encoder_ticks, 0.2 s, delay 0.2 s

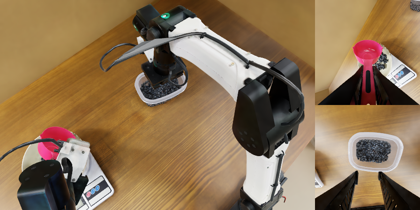R joints -6 114 100 -69 0 5, 407 -297 136, 11 -1 -99, -19 -98 -1, 40. L joints -34 87 62 -17 -17 35, 380 48 201, 75 -17 -64, -62 -53 -58, 19. Camera 145 -44 745, 32 -29 -90, -68 -74 0
1975,3349,3184,1261,2048,2102,40,1657,3038,2750,1853,1858,2442,19

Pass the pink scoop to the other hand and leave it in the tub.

2109,3293,3244,1166,2005,2006,40,1679,3082,2608,2162,2244,2256,0
